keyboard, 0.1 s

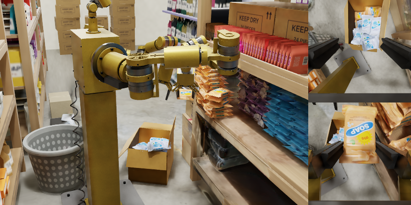R 167 574 1666, 8 79 61, 99 0 -13, 67. L 28 678 1948, -22 96 19, 96 24 -14, 86. Camera 687, 0 34 94, 100 0 0

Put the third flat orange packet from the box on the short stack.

R> d6 r16 s17 q1 x41
